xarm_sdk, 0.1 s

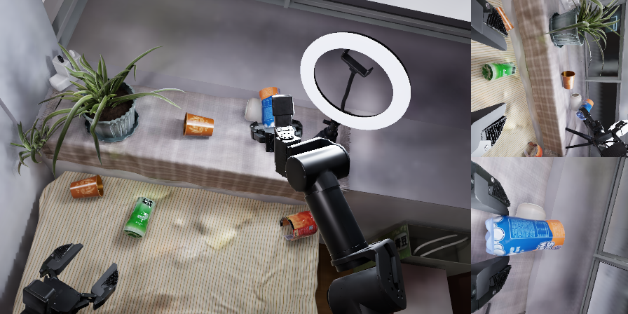R 758 -152 285, 77 3 -63, 18 -97 17, 66. L 330 228 267, 87 -32 -38, -35 -94 0, 82. Camera 167 24 1144, 47 -8 -88, 11 -98 15
right.set_servo_cartesian([758.0, -152.1, 284.8, 165.0, -49.0, 22.0])
right.set_gripper_position(681)
left.set_servo_cartesian([329.5, 228.5, 267.1, 179.3, -67.7, -19.8])
left.set_gripper_position(850)

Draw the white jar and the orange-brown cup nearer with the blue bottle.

right.set_servo_cartesian([723.2, -145.1, 278.9, 165.7, -49.1, 22.3])
right.set_gripper_position(615)
left.set_servo_cartesian([329.5, 228.4, 267.2, 179.5, -67.7, -19.9])
